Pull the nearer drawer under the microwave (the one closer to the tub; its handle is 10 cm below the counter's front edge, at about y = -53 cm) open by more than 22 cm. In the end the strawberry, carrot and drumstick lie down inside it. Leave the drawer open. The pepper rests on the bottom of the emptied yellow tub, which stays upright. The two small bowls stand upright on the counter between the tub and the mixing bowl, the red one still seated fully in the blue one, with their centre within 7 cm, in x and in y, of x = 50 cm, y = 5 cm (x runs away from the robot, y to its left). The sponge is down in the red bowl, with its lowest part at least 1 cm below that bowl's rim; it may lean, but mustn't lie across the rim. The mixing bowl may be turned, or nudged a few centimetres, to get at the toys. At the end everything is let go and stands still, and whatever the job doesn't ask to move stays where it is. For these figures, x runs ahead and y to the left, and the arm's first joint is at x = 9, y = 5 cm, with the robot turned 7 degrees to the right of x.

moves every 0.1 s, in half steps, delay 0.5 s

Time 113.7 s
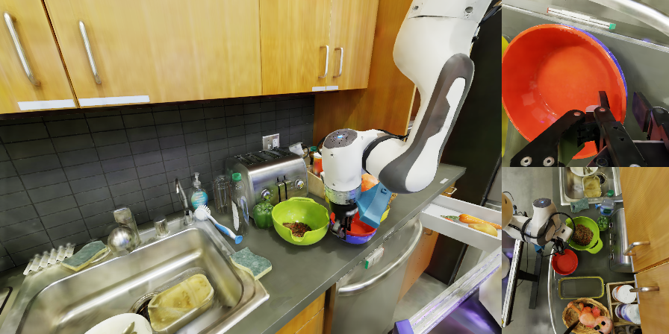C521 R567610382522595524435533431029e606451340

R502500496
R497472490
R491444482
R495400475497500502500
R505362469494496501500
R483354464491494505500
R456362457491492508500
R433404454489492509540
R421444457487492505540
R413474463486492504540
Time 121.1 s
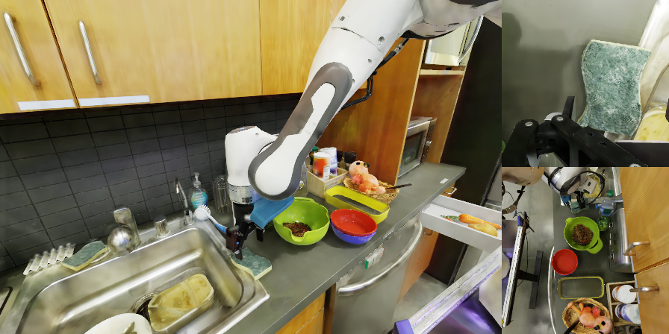C521 R493609364500600498436499424085e578467344

R497520507
R499520505
R499522505
R498518504
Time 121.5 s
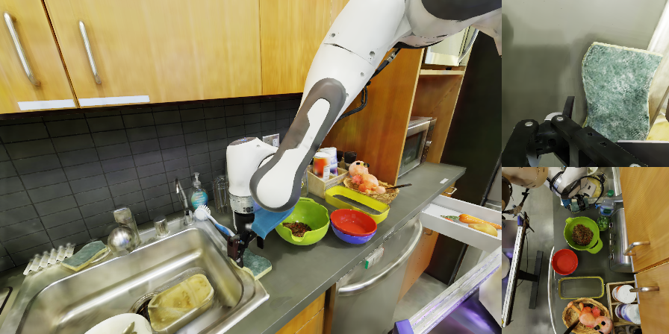C521 R493616364500600498436499423085e575471345

R498512504
R497506502
hold
hold
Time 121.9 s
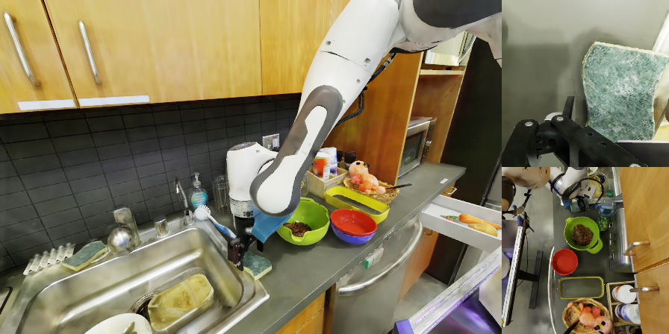C521 R493619364500600498436499423085e574472345

hold
hold
hold
hold
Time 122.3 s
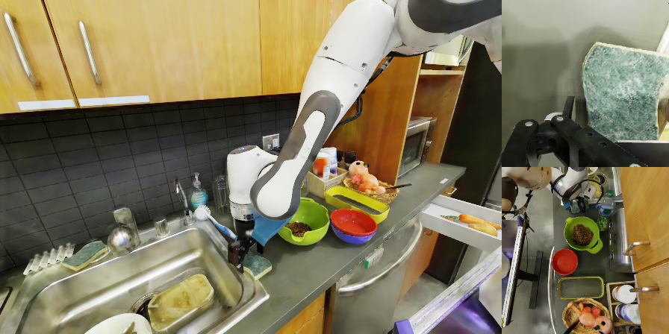C521 R492620364500600498436499423085e573474346

hold
hold
hold
hold
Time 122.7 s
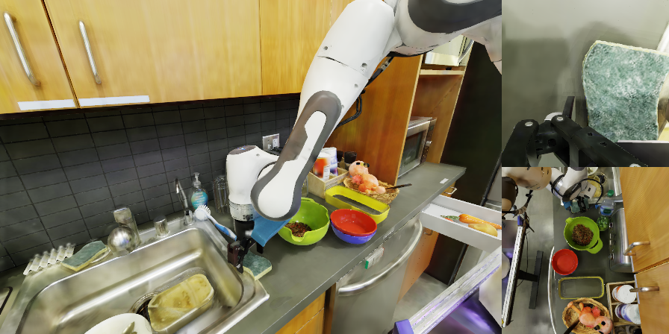C521 R492620365500600500436500423085e573474346

R502498499500500500460
R502498499500500500460
R502498499500500500460
R502498499500500500460
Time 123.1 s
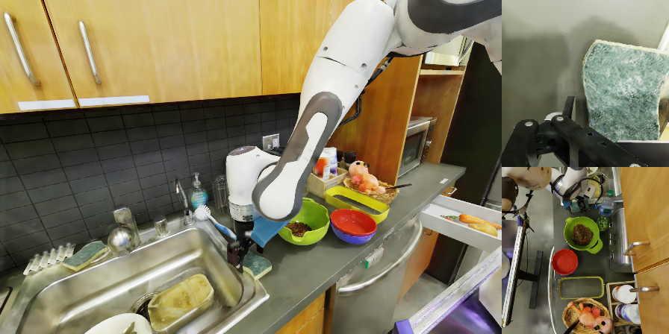C521 R492620365500600500436500424085e573474346

R502498499499500498460
R502498499499500498460
R502498499499500498460
hold
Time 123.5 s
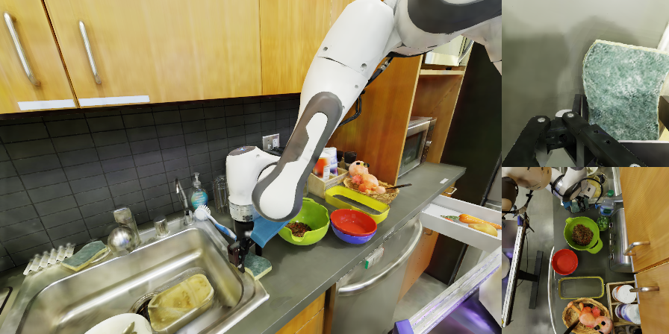C521 R492620365500600501436500424072e573474346

hold
hold
hold
R502470499
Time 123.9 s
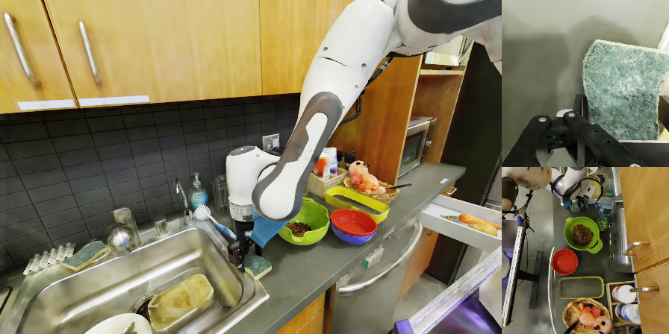C521 R492620365500600501435500424072e573473346

R502442499
R503402498496500498490
R507368496494500494490
R522342498489500490490
R538330501486498488490
R537374499488498491490
R530424496490496494490
R522470489492496498490
R517496485492496498490
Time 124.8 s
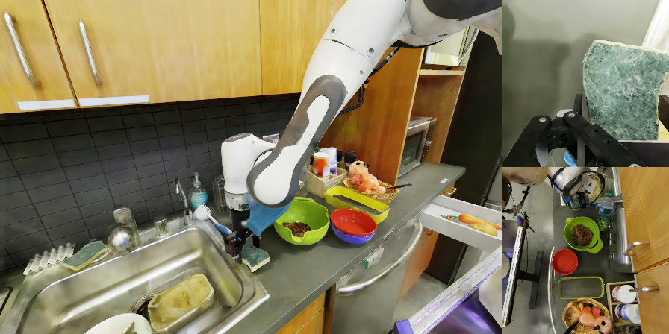C521 R491610365502600501435502424072e577469344

R514504485491496501490
R512502486491496501490
R511500487491496501490
R509500488493496500490
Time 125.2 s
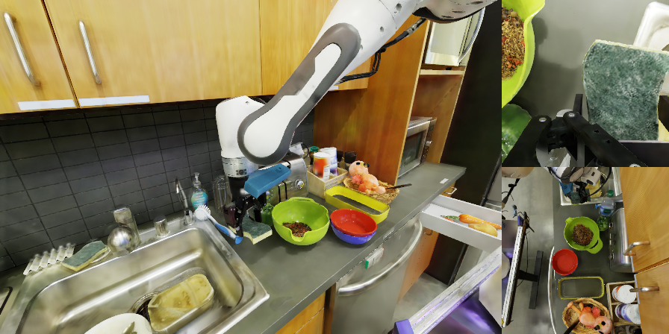C521 R493591367506600498434503425072e585461341

R510500489494496501490
R510500489494496501490
R510500489494496501490
R508498490494496501490
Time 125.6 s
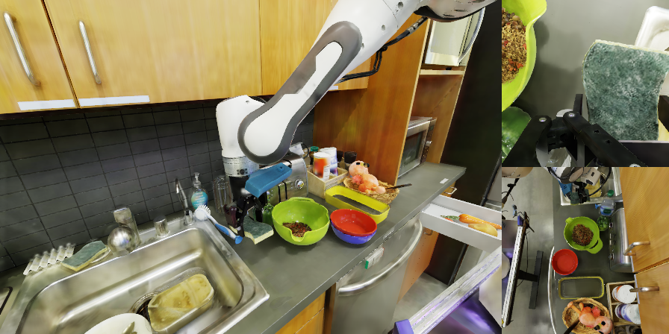C521 R494592367507600498434503425071e586461341

R508498490494496501490
R507498491494496501490
R507498491494496501490
R507496491494498501490
R507496491
R508498493
R508498493
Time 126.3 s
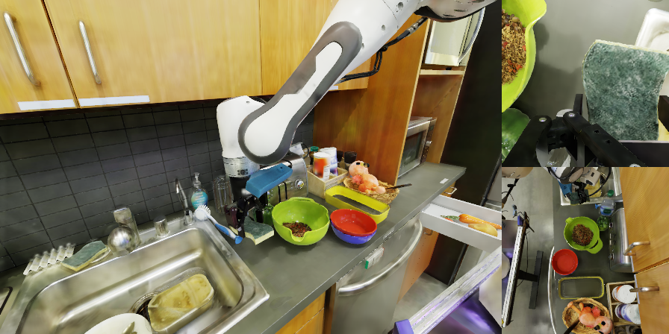C521 R494592366507600497434502425071e586461341

R508498493
R505496492
R505496492
R506496494
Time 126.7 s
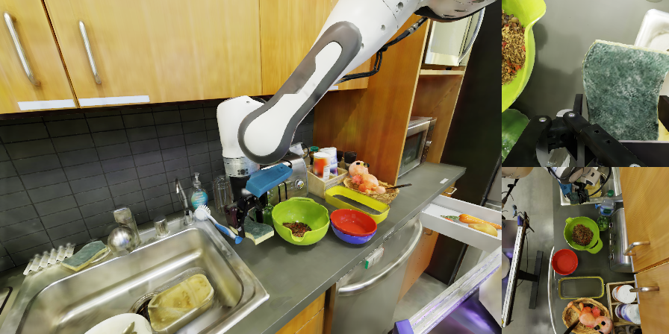C521 R495592366507600497434502425071e586461341

R507496496
R507496496
R521492499497498499490
R535488505496498498490
R562480514494498494490
R584472520491498493490
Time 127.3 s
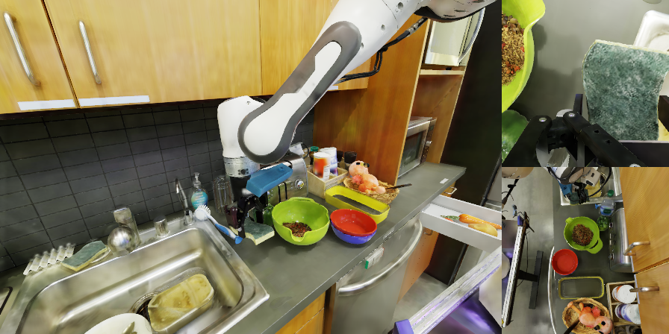C521 R495592366507600496435501424071e586461341

R572472515494498494490
R579476516494498494490
R584482513494498494490
R595486515493500492490
R581488515494500494490
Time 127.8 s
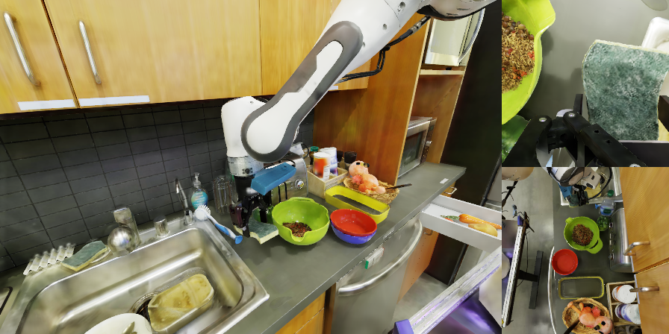C521 R499592367508599494435501424071e587460342

R583486518494500494490
R588486519494500494490
R598486523494500494490
R581486519495500496490
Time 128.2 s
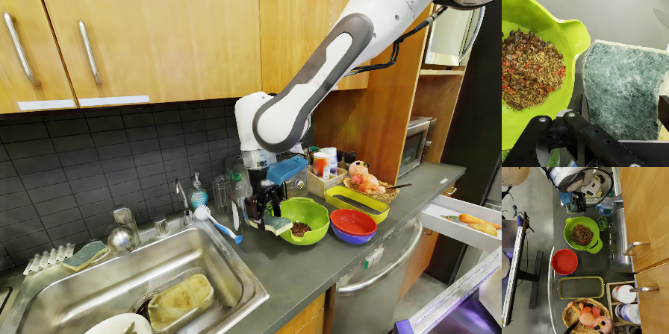C521 R509590371512599490435500424071e593457341

R584486520495500496490
R586484519494498494490
R595486523493498492490
R577486519495500496490
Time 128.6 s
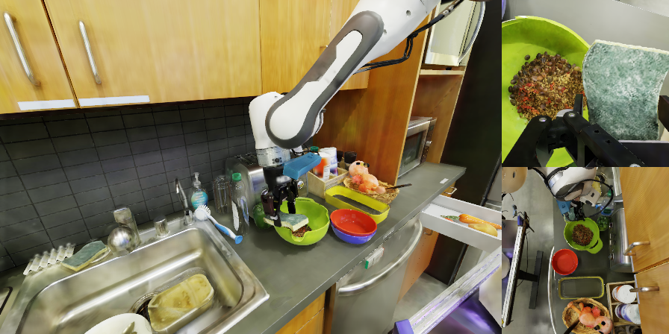C521 R521590374515598487435500424071e597454341

R580486520495500496490
R584484520495500496490
R592484522494500494490
R577484519497500495490
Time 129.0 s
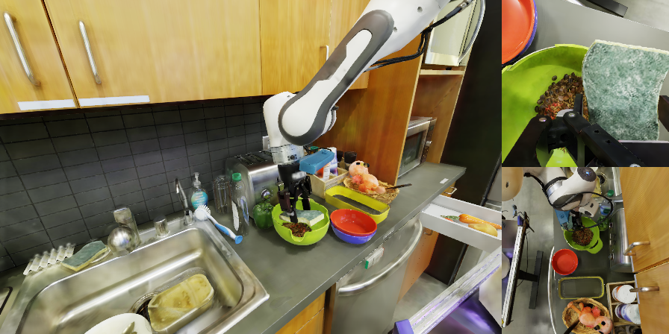C521 R533590377519597484435500424071e602452340

R581484522497500495490
R584486524496498493490
R595486527496498493490
R581486526499496494490
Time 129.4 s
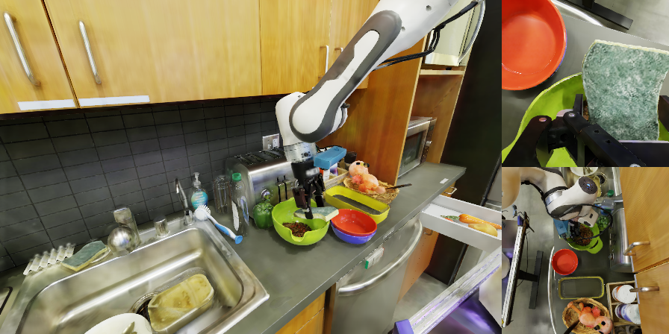C521 R545590381522596481435500424071e605451339

R585488529499496494490
R587490529498496492490
R597494533497496490490
R580494529499496491490
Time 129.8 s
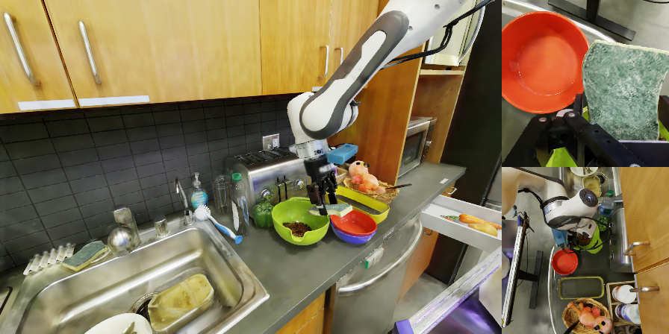C521 R556590383524594477434499425071e609450339

R566518526500496493490
R554542521501496495490
R546558519502496496490
R531554521
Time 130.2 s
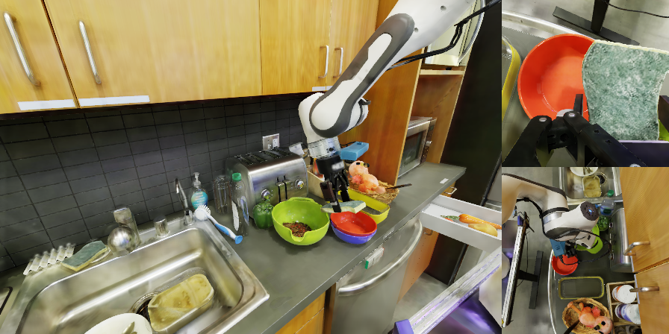C521 R567590386527593474434498425071e611449339

R520558521
R509554523504496500490
R504552523504496500490
R503546521504496500490
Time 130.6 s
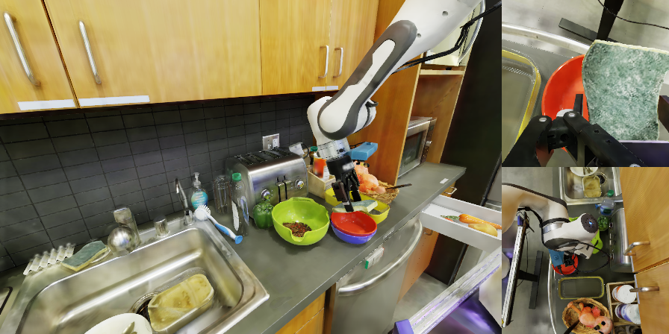C521 R577592388530591472434498425071e612449340

R503540524506496499490
R503534524506496499490
R502530527507496500490
R500528528507498500490
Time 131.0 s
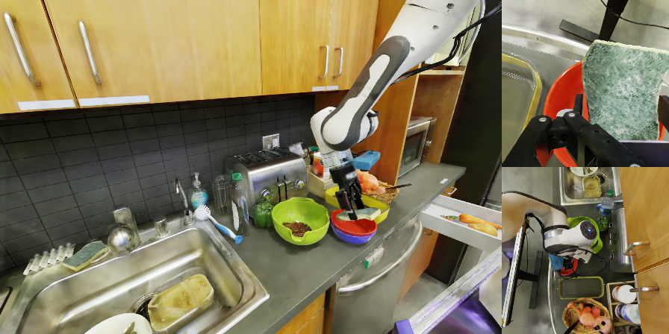C521 R580599388530591471434498425071e610451344

R502528527507498500490
R501526525506498499490
R501522525506498499490
R501516525506498499490
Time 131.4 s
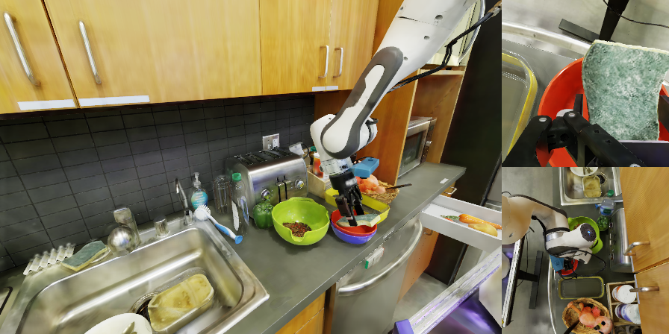C521 R580604387531591471435498424071e608453348

R500512528506498499490
R499508529507498500490
R499508529507498500490
R500508528507498500490
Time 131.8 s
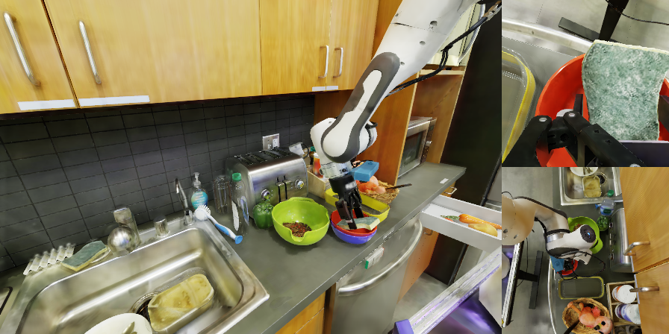C521 R580607387531591471435498424071e607454349

R500508528506498499490
R499508526506498499490
R499506526506498499490
R499506526506498499490
R499506526506498499490
R499506526506498499490
R499506526506498499490
R500508523506498499490
R499508514
R500506507
R499504503
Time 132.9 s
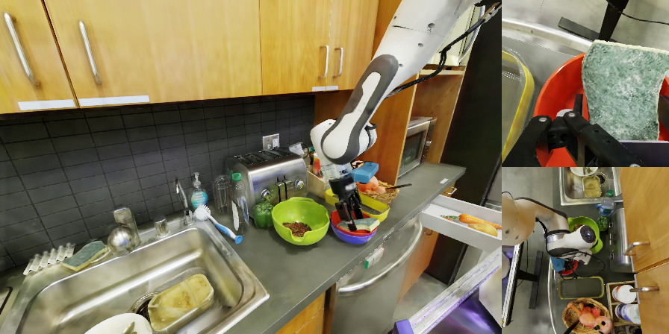C521 R580608388531591471435498424071e606454350

hold
hold
hold
hold
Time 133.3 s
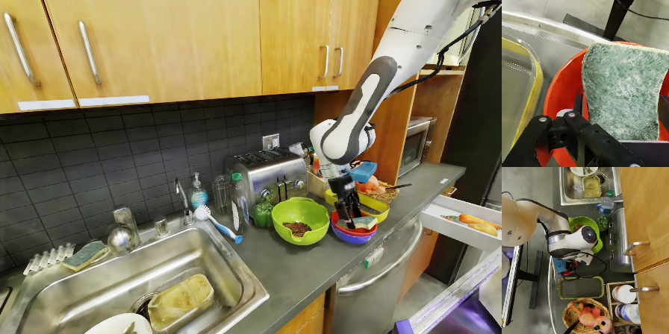C521 R580609390531591473436499423071e606455351

hold
hold
hold
hold
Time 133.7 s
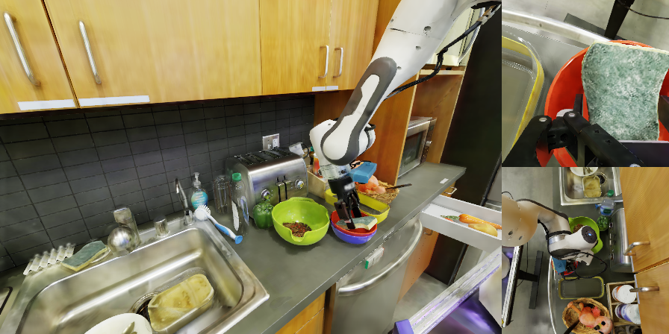C521 R580609391531591473436500423071e606455351

hold
hold
R500500500500500500515
R500500500500500500515
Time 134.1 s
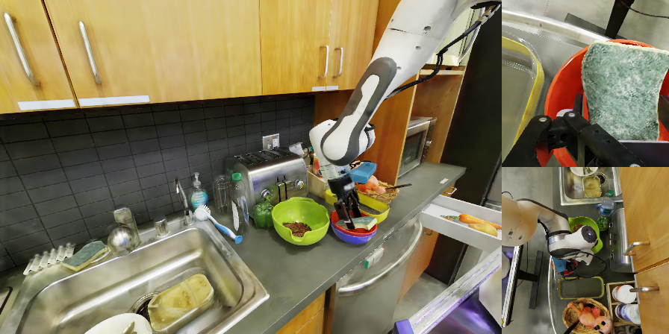C521 R580609391531591474436500423071e605455351

R499500498500500500515
R500500500500500500509
hold
hold
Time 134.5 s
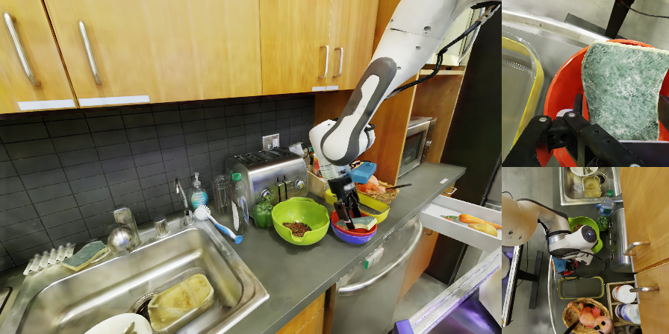C521 R580609391532591474436500423071e605455351

hold
hold
hold
hold
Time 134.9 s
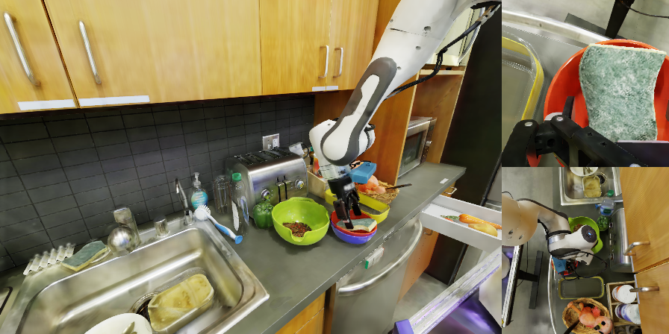C521 R580609391532591474436500423086e605455351

hold
R491474505
R482448513
R475406517507500508500
R473368514512502516500
R455372503518502522500
R439388492518502526500
R431418478516502527500
R420448475516502527500
R412470481518502526500
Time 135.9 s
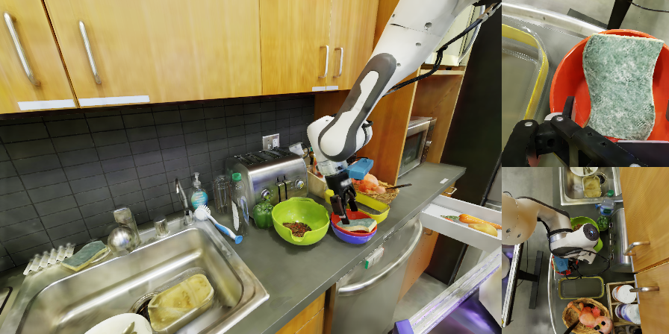C521 R577605395530593477436501423086e607454349

R407480485517504525500
R434488483511504519500
R432486487510504520500
R428486492511504522500
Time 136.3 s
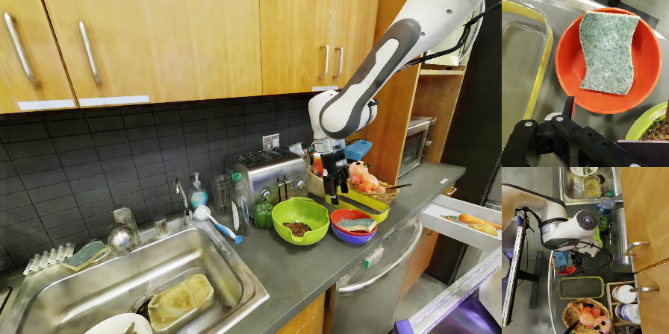C521 R568590398519597487436503424086e613448338

R414484496514504524500
R434490491510504517500
R431492490510504517500
R425494496511502519500
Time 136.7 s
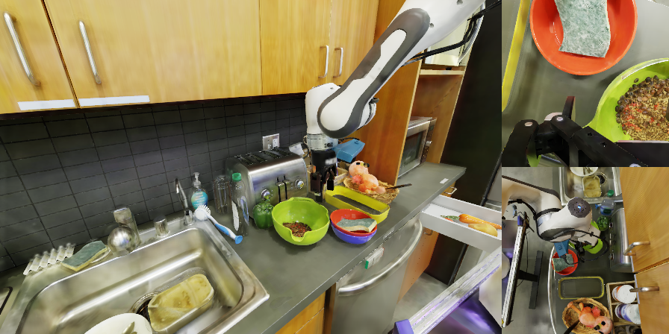C521 R555587399509600497435503424086e614448335

R412494501515502521500
R433498498510502517500
R431498502512502516500
R425498507513502518500
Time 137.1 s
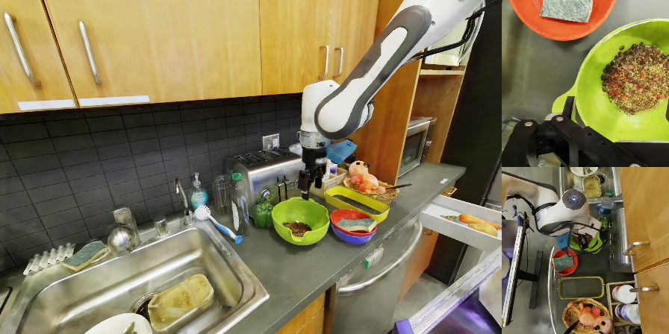C521 R544585399499600505434503425086e613448335

R418498511516502519500
R428500508511500514500
R437508507510500513500
R446512511510500513500
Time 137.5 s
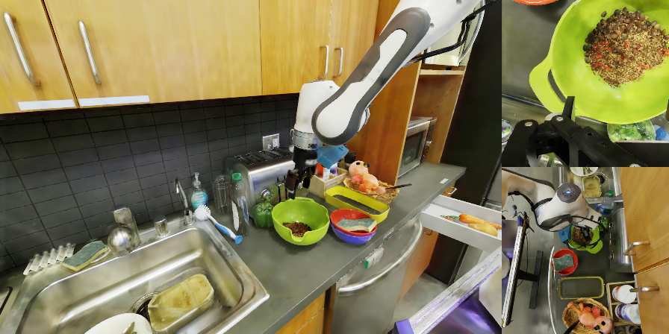C521 R533584400489599512434502425086e611448335

R453514514510502513500
R462514514508502509500
R469512514507502508500
R473510514506502506500
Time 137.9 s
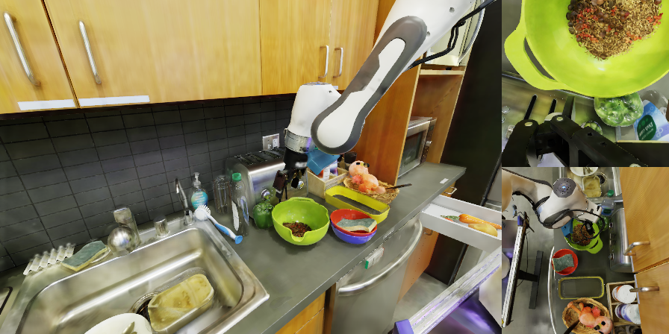C521 R522583401481596519433501426086e608449337

R475508513506500506500
R477506512506500506500
R478506511506500506500
R481506511505502504500
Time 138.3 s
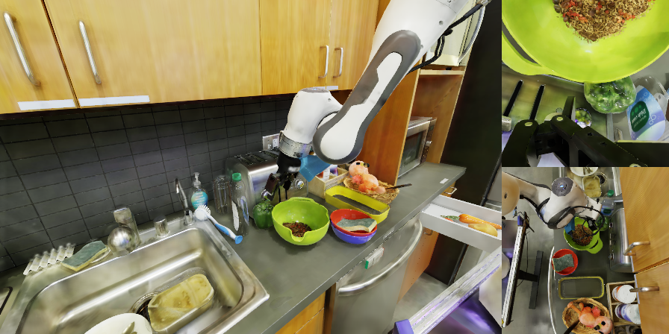C521 R516585401475594524433501426086e604451340

R487504510
R491502508
R495500508
R497500507
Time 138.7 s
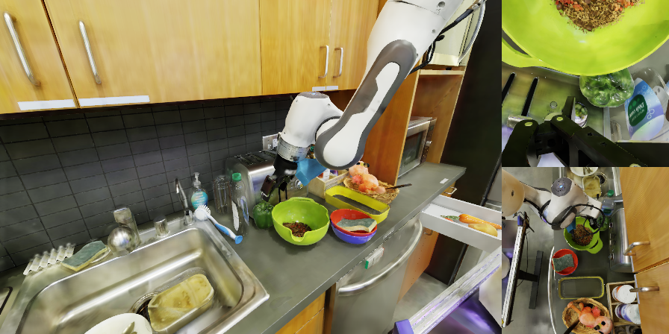C521 R512586402472592527433501426086e601453341

R498500508
R498500508
R498500508
R499500505
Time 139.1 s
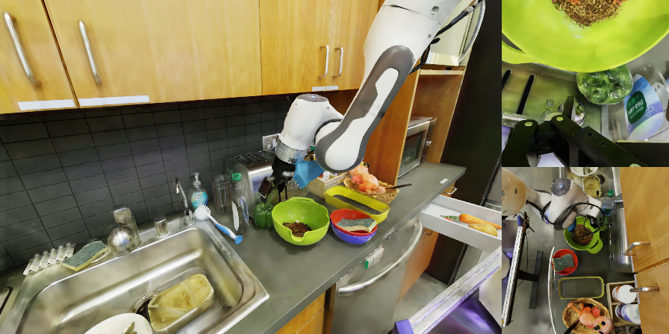C521 R511586403471591528432501426086e600453341

R499500505
R499500505
R499500505
R499500505
R499500505
R499500503
R499500503
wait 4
R494522510497500499500
R488542519496500498500
R481568527495500496500
R474586534493500497500
R477570528
R477568528
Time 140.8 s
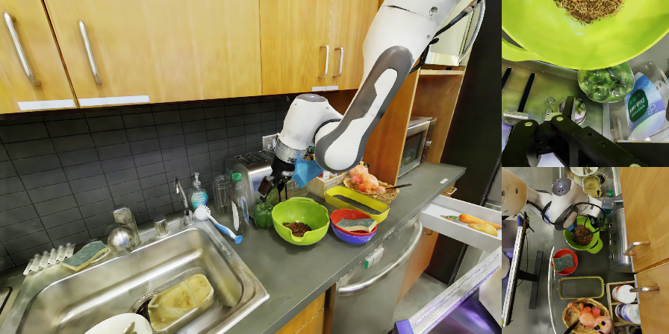C521 R510586403471591529432501426086e599454342

R477560523
R477552521
R481546518
R484540516
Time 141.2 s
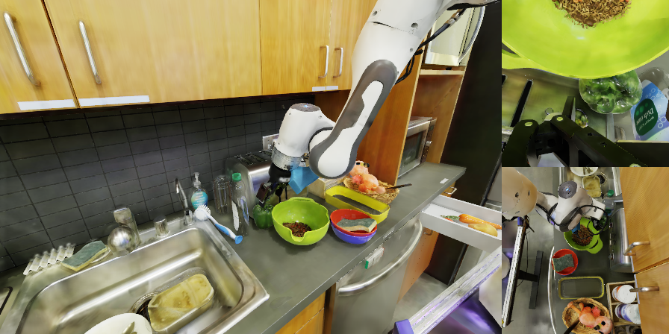C521 R509594406473592527432502427086e594458346

R485532514
R487526510
R489522509
R491520508
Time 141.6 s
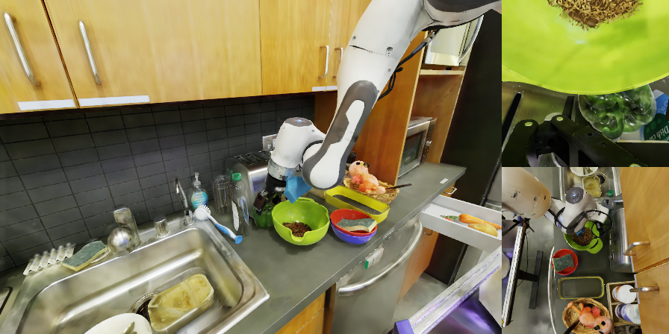C521 R506603409473593526432501427086e588464351

R491518508
R491518508
R492514507
R496508505
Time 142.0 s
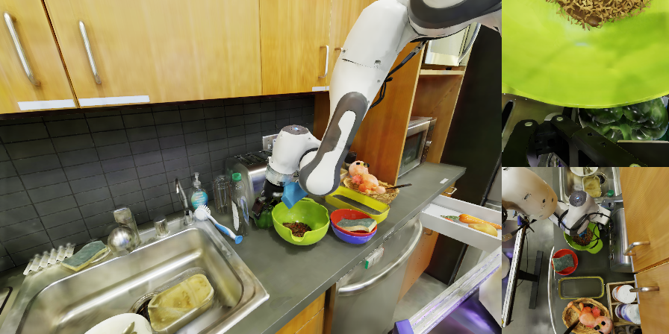C521 R505608410473593526432501427086e584468353

R497504502
hold
hold
hold
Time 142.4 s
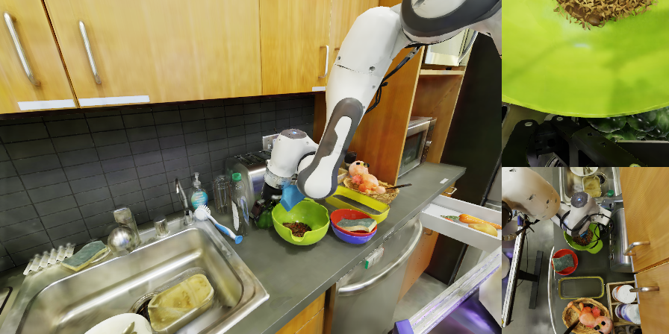C521 R504611411473593526432501426086e582470354

hold
hold
hold
hold
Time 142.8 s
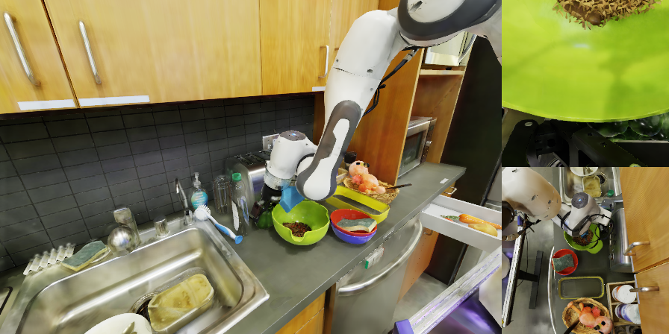C521 R503612412473593526433501426086e581471355

hold
hold
hold
hold
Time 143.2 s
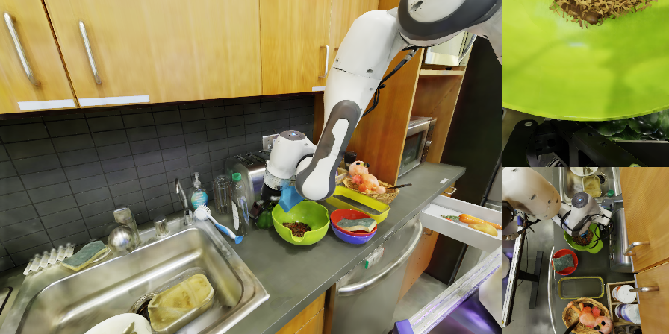C521 R503612412473593526431500427086e581471355

hold
R502500499500500500460
R502500499500500500460
R502500499500500500460
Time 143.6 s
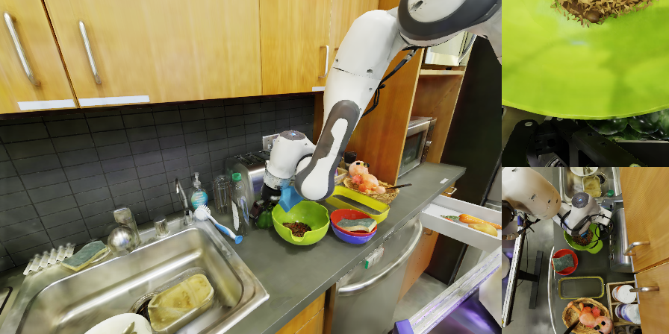C521 R503612412473593526432500427086e581471355

R503502501499500498460
R503502501499500498460
R503502501499500498460
hold
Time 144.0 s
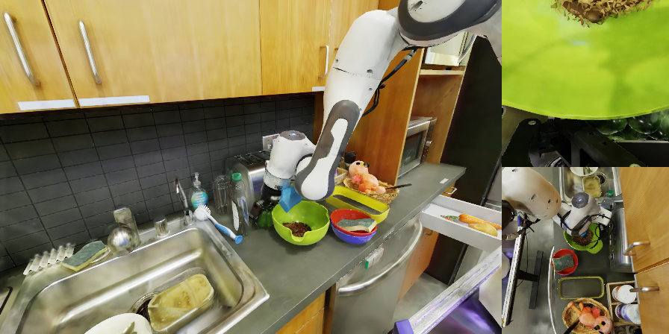C521 R503612412473593526432500426080e581471355

hold
hold
hold
R501476495
